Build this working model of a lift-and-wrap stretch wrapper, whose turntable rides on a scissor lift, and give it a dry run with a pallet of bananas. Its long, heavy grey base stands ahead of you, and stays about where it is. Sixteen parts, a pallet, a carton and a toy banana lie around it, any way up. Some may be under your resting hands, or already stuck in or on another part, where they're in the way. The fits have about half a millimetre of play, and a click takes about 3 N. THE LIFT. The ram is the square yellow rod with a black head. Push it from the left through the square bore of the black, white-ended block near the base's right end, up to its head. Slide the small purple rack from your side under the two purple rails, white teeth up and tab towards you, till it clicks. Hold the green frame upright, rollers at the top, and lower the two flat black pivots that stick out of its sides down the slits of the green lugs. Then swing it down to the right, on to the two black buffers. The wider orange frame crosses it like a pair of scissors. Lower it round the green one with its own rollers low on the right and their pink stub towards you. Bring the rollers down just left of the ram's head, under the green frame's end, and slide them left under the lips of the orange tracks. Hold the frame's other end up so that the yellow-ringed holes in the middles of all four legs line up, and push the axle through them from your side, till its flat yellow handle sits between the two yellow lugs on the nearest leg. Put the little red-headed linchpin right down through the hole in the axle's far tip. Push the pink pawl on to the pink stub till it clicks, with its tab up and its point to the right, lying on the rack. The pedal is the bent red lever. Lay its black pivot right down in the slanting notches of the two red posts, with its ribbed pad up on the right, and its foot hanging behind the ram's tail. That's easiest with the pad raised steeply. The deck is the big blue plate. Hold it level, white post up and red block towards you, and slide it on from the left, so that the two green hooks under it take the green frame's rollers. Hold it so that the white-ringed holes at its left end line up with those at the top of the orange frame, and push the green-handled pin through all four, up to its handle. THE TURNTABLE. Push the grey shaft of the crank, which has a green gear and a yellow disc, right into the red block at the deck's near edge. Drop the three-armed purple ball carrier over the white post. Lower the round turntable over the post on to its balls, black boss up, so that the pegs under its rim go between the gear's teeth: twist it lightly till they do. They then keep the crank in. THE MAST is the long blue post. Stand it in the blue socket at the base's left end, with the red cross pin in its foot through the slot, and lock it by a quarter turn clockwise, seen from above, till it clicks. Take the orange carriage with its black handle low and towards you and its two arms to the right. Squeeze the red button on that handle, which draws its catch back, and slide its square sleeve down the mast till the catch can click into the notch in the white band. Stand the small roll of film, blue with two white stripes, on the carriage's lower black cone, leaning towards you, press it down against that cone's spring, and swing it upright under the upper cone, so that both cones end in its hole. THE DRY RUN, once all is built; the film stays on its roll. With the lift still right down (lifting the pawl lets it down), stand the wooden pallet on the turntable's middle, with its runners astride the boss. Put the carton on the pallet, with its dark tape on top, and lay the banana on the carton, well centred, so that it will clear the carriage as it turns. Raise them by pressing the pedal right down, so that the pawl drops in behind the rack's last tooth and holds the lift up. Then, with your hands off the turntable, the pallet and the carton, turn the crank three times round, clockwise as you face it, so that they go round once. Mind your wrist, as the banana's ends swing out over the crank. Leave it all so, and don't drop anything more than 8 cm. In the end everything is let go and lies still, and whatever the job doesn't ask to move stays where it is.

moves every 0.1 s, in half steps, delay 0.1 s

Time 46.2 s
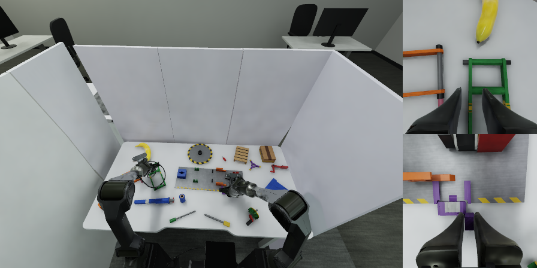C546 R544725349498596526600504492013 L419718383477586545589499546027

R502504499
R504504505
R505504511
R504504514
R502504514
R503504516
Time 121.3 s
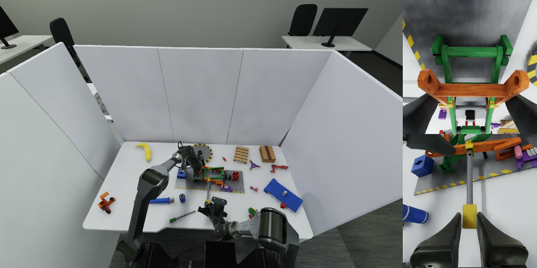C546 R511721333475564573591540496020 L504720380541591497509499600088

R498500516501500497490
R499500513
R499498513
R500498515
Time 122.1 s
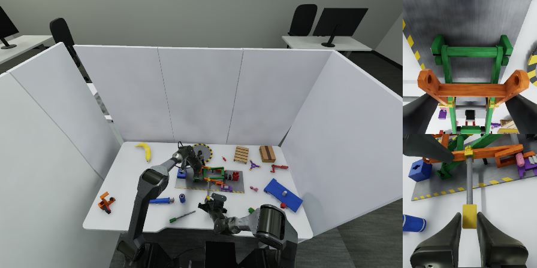C546 R511721338476564573592540496020 L504720380541591497509499600088

R500498515
R500500500
R500500500
hold
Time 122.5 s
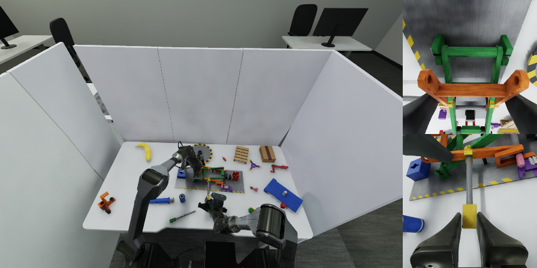C546 R511721338476565572592538496020 L504720380541591497509499600088

hold
R497496499
R493492494501504497490
R494492496
R497494497
R500496500
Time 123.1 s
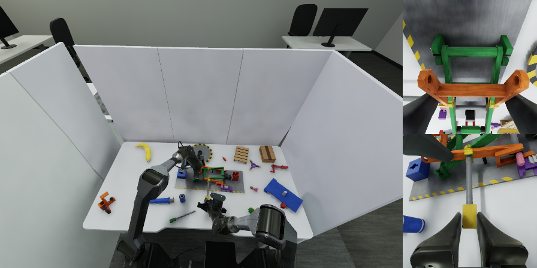C546 R511721338478565572592538494020 L504720380541591497509499600088

R500496500
R501494506
R503494512
R506496517502502499490
R503494521
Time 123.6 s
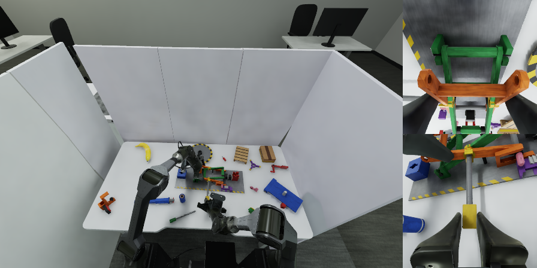C546 R511721338478566572593537494020 L504720380541591497509499600088

R502494523
R502494523501502497490
R500500500500500500490
hold
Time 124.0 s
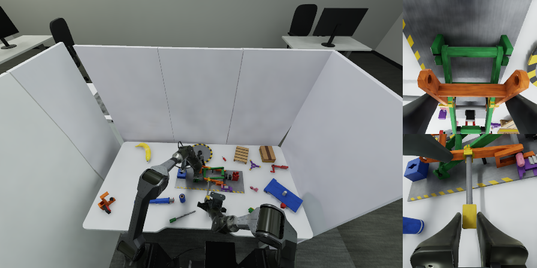C546 R511721338479566572593537493020 L504720380541591497509499600088

hold
hold
R503494503497498497490 L500498500
R504490505494498496490
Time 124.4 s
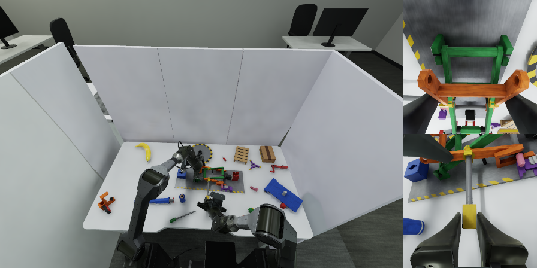C546 R511721338479566572593537493020 L504720380541591497509499600088

R504490505494496496490
R502492504
R499492503
R499494503
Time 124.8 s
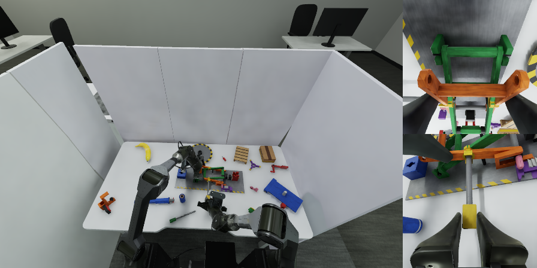C546 R511721339479568570594534494020 L504720380541591497509499600088

R500494509
R500494515498502501490
R499494518
R500496520
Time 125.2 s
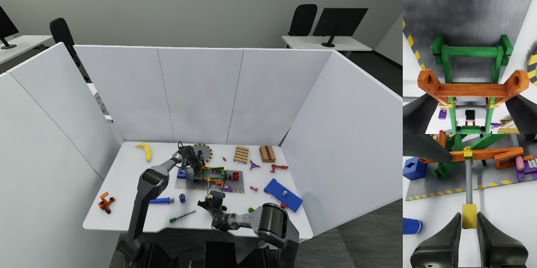C546 R511721340479569570594534494020 L504720380541591497509499600088

R500496520
R500496520
R501496522501500497490
R502498525
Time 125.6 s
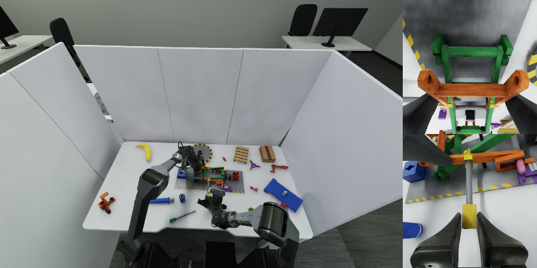C546 R511720342479569569594535493020 L504720380541591497509499600088

R501498522502500495490
R499496522
R500500500500500500490
R500500500
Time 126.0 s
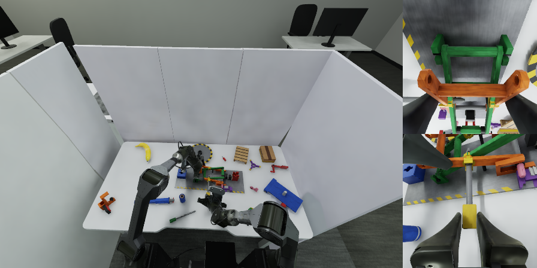C546 R512720343480569569594533493020 L504720380541591497509499600088

hold
hold
hold
R501500497499500498490
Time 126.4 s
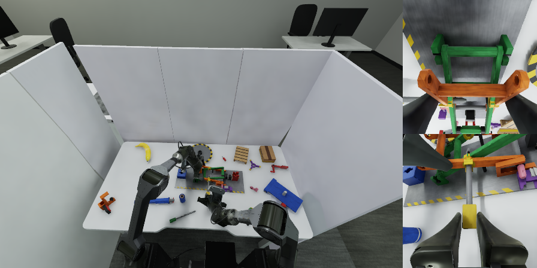C546 R511720343480569569594534493020 L504720380541591497509499600088

R501498502
hold
hold
hold
hold
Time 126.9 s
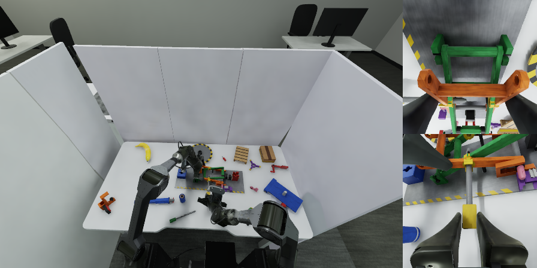C546 R512720343481570569594532494020 L504720380541591497509499600088

R499498507499502498490
R499498513
R499498513
R501498517
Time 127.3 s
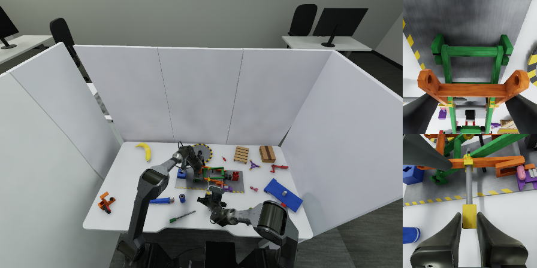C546 R512720343481570569595532493020 L504720380541591497509499600088

R501498522500500496490
R502500519
R502500519
R503500521503500497490
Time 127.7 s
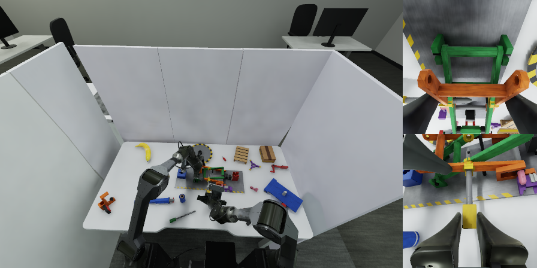C546 R512720346482571568595531493020 L504720380541591497509499600088

R501500517
R501500517500500496490
R500500520
R501500517
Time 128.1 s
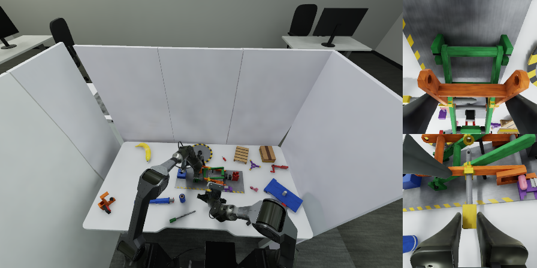C546 R512720348483571568595529493020 L504720380541591497509499600088

R501500517501500497490
R502500519502500495490
R501500517
R502500519
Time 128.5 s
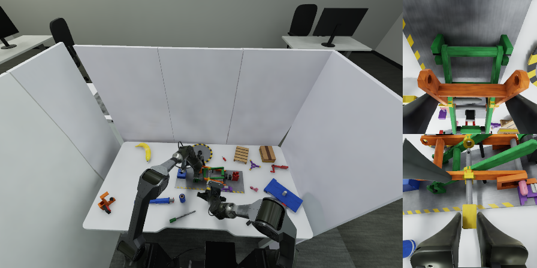C546 R512720350485571568596527493020 L504720380541591497509499600088

R500500520
R499500518
R500500520
R500500520
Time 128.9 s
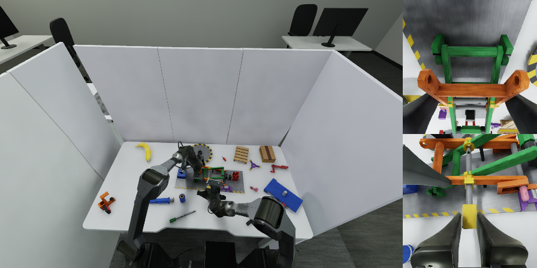C546 R512720352485571569596527493020 L504720380541591497509499600088

R501500517
R502500519
R500500520
R500500520
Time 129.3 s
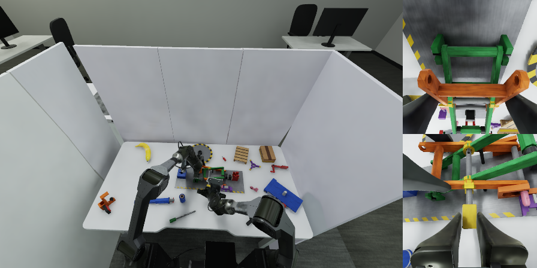C546 R512720355485571569596527493020 L504720380541591497509499600088

R500500520
R500500520
R501500517
R502500519
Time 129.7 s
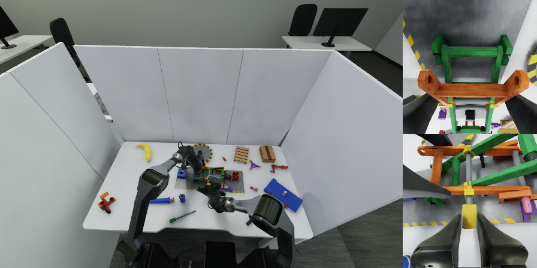C546 R512720357485571569596527493020 L504720380541591497509499600088

R501500522
R500500520
R500500520
R500500520
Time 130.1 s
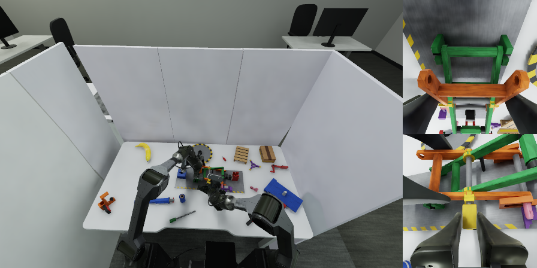C546 R513720359485571569596527493020 L504720380541591497509499600088

R501500522
R500500520
R500500520
R501500517
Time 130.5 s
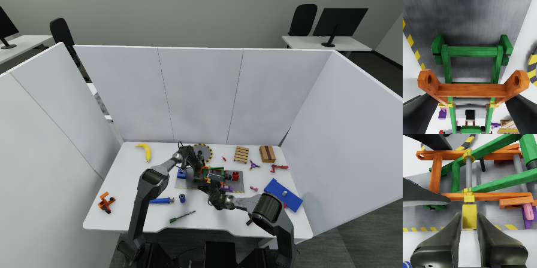C546 R513720360485571568596527492020 L504720380541591497509499600088

R501500513
R500500509
R499500507
R501500506
R501500506
R501500506 L500500500500500500514
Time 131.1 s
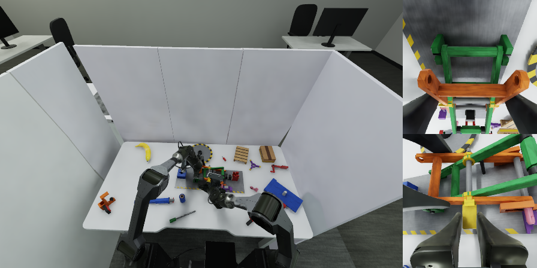C546 R513720361485571568596527493020 L504720380541591497509499600088

R501500506 L500500500500500500512
R501500506 L500500500500500500509
L508500494
L512500492
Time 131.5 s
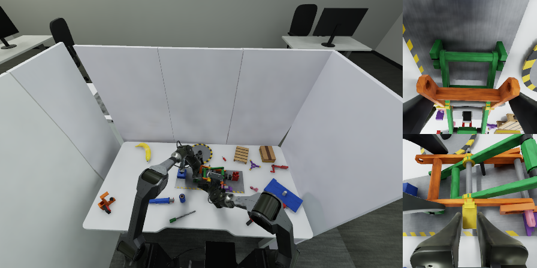C546 R513720361485571569596527493020 L502720382540591498506499600099

L512500492
L503484492
R499500503 L493472494
L488464497
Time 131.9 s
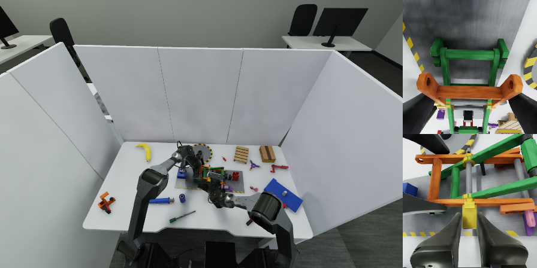C546 R513720361485571569596527493020 L503719381541591498507499600099

L486466498
L486470498
R500500504 L484476498
R500500504 L484480498
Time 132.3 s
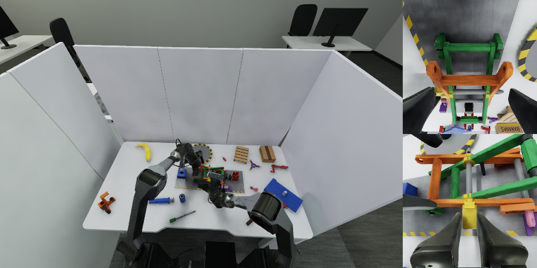C546 R513720361485571569596527493020 L502714381541591499508498600099

R500500504 L484480498
R500500504 L487480499
R500500504 L487480499
R500500504 L488484499
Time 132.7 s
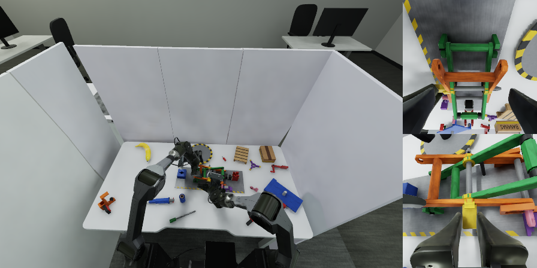C546 R513720361485571569596527493020 L501712381541591498508498600099

R500500504 L490490498
R500500504 L493494499
R501500506 L493496499
R500500504 L493496499
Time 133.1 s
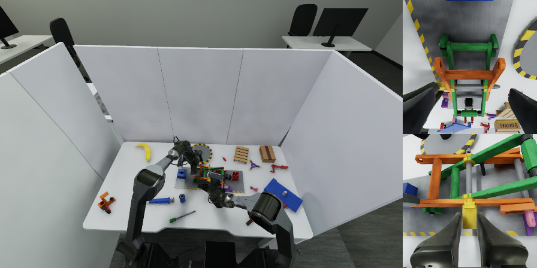C546 R513720361485571569596527493020 L501710381541591498508498600099

R500500504 L493498499
R501500506 L497498499
R500500504
R500500504
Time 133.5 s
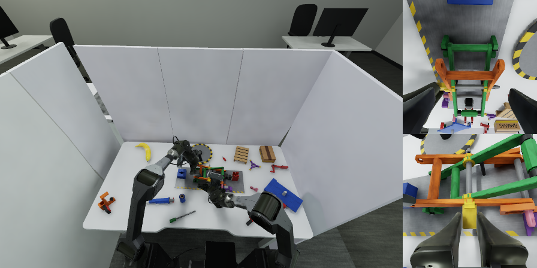C546 R513720361485571569596527493020 L500710381541591498508499600099

R500500504
R500500504500500500514
R500500504500500500510
R500500504500500500506
R498504495
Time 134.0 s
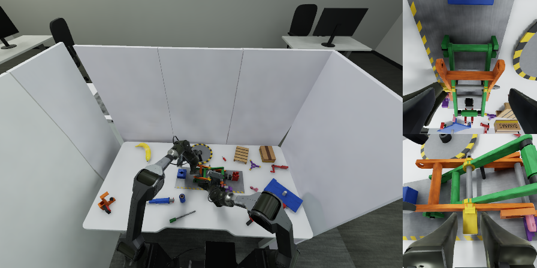C546 R513720363486571569596527492030 L500710381541591498508499600099

R499504492
R499504492
R499494483
R500484471
R502476466
R506470469
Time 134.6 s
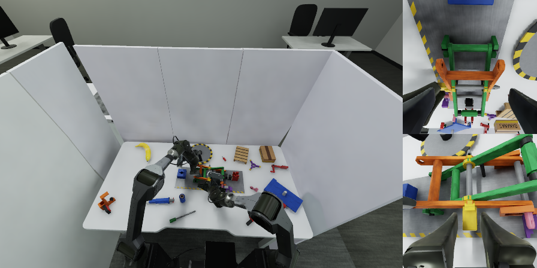C546 R513719361485571569596526493029 L500710381541591498508499600099

R507476482
R507484490
R506490495
R507492497
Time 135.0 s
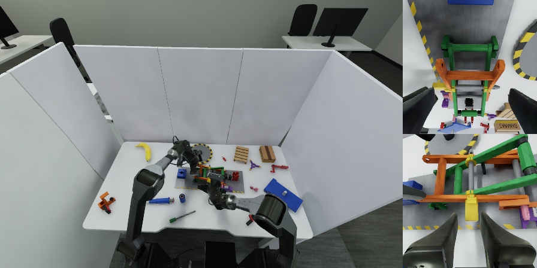C546 R513717359485571568596527494029 L500710381541591498508499600099

R505490498
R505490498
R504492498
R504496498
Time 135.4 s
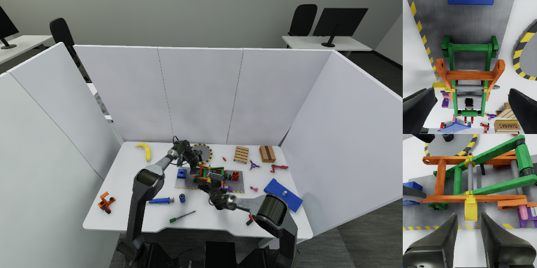C546 R513716358485571569596527493029 L500710381541591498508499600099

hold
hold
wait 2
L503488527503494488500
L508476553507486477500
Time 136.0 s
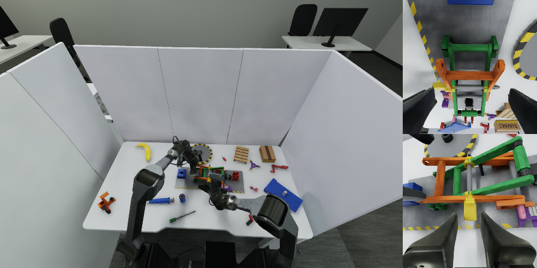C546 R514716358486571569596527493029 L500710382541591498508499600099

L505464594513474459500
L501460620514466448500
R481486517507488501500 L481478640514456443500
R463472534516476502500 L464492645511452442500
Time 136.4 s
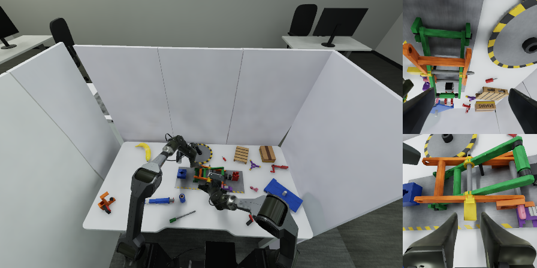C546 R513716358485571569596527493029 L499703398561578512489493599099

R429444556528454503500 L446520634505450447500
R400426571536436502500 L434540622498450452500
R397420588530432504500 L440546590497458464500
R403426596521434504500 L450540569498466475500
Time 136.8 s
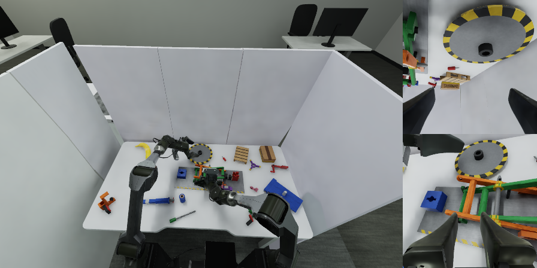C546 R501704369463557573593527526029 L489708417573561531461499592099

R443436613500448509500 L471524539499480487500
R479446625483458512500 L490514517499490494500
R537492617473464494500 L499510507
R577536604473466475500 L501508506
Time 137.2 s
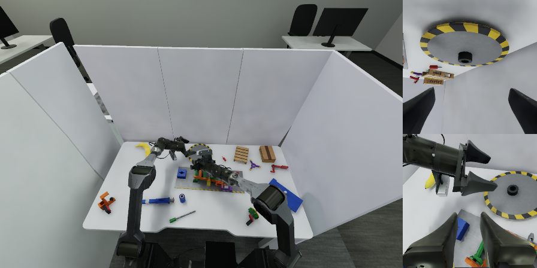C546 R494694387444555562583533546029 L485710422573558537454501589099

R610578574473472455500 L501508506
R629598554472480447500 L502508505
R642596539474488446500 L502508504
R649586534475494448500 L502506504
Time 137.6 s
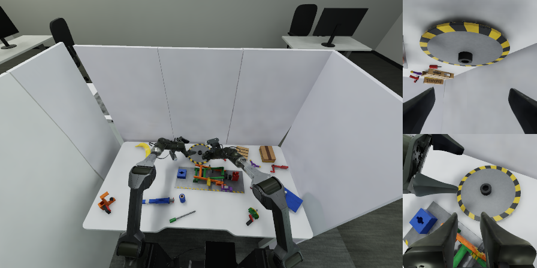C546 R511703401449573546581522554029 L486710422573557537454501589099

R650574527476502452500 L501502502
R656568525475506454500
R630554516479508463500
R605542510482508471500
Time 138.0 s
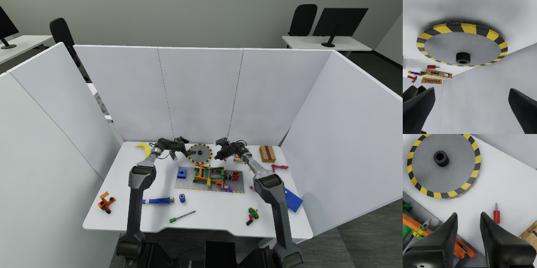C546 R536714406472589535585506553029 L485710422573557539453501588099

R563526505490506483500
R531516501493504490500
R515510500496502495500
R511508500
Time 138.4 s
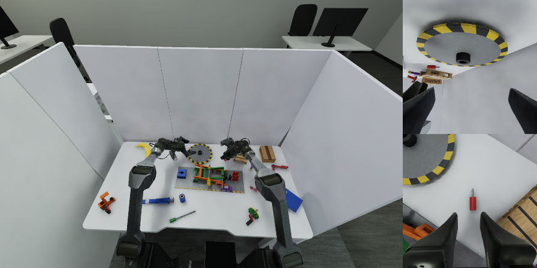C546 R543716407479592533586502551029 L485710422573557539453501588099

R509508500
R509508500
R506508499
R504506500
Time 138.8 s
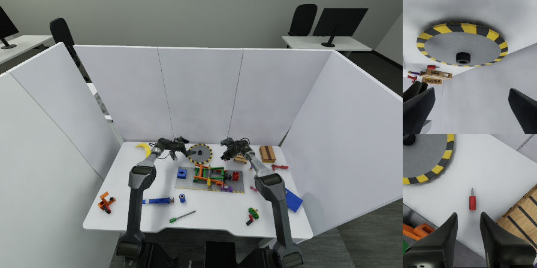C546 R543716407479593532586502551029 L485710422573557538453501588099

R503502501
hold
hold
hold
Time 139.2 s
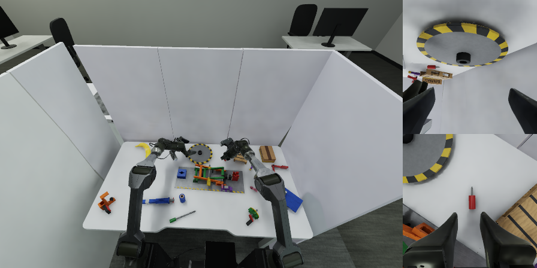C546 R543717407480593531586502551029 L485710422573557538453501588099

hold
R500522509
R498540516
R497544517
R494540516
R490530517
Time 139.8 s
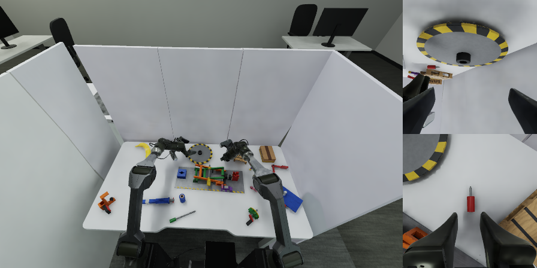C546 R544723408480594529586502550029 L485711422573557538453501588099

R488522518507500501500
R489520516507498501500
R491516515
R490516513
